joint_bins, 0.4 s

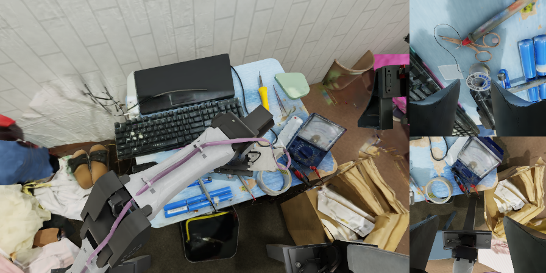R joints -11 85 110 -88 -6 -9, 268 -348 316, 46 2 -89, 1 -100 -2, 87. L joints -54 132 115 -64 3 47, 282 -54 64, 4 -15 -99, -98 19 -7, 41. Camera 94 15 697, 40 -3 -92, -8 -100 0

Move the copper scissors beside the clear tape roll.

128 128 128 128 128 128 255 122 143 134 122 124 134 116
